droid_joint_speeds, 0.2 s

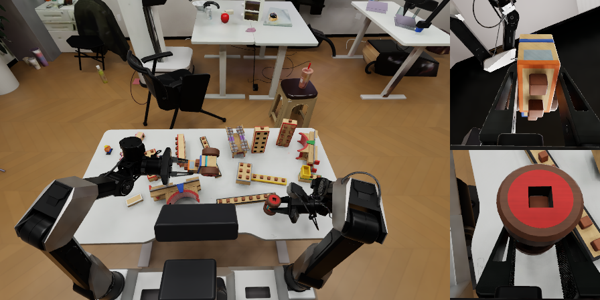R joints -20 100 -39 38 59 -93, 216 -256 89, 23 85 -47, 94 -31 -11, 31. L joints -22 103 -53 -36 -66 -144, 287 39 249, 1 -99 -15, 92 -5 38, 31. Camera -86 -54 804, 62 -4 -78, -4 -100 1

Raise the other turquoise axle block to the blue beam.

[0.52, -0.02, -0.36, 0.08, 0.09, 0.85, 1.00, -0.07, 0.14, 0.01, -0.20, -0.03, 0.44, 1.00]
